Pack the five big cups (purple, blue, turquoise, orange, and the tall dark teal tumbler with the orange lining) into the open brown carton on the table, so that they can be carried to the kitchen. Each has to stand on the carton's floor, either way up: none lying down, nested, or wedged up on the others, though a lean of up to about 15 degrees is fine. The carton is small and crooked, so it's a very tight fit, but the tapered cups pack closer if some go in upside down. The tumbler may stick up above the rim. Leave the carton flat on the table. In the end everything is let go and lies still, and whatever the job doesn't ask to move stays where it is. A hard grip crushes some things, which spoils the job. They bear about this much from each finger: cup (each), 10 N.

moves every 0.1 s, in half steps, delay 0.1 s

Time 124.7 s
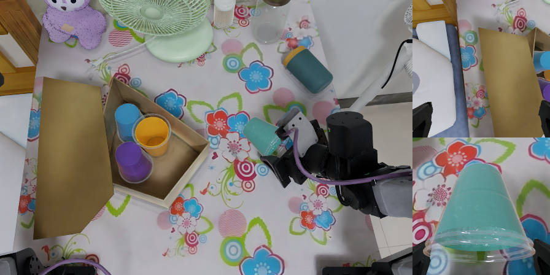C566 R538666322447565553571500571086 L411600317499590545600500502090

hold
hold
R500500500500500500493
R500500500500500500493
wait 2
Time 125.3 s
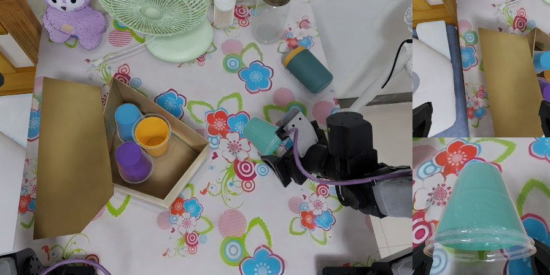C566 R538666322447566553571500571081 L411600317499590545600500502090

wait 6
R501484492496502499500
R504468487490502496500
R492440489492502497500
R476418498
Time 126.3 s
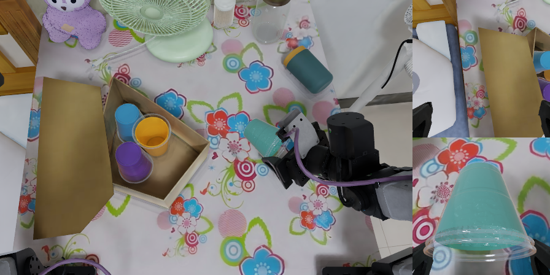C566 R538664320447567552571501570081 L411600317499590545600500502090

R466422507500500500500
R470436507500500500500
R488466502
R496480501
